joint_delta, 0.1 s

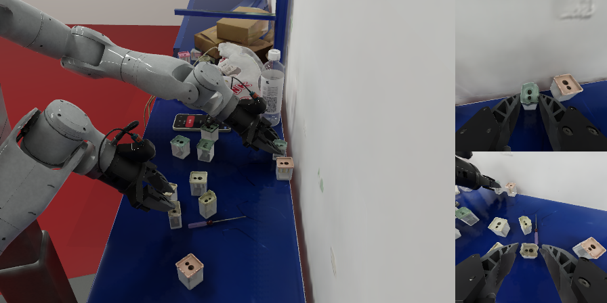R joints -96 -58 55 -139 73 42 -79, 347 -115 78, 69 0 -72, 1 -100 0, 45. L joints 44 -67 -33 -69 -55 32 12, 642 54 31, 72 -33 -61, -42 -91 -1, 26. Camera 341 -704 645, 17 77 -61, 98 -22 0

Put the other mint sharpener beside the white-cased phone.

R500500500500500500500501 L498503496490494514505491
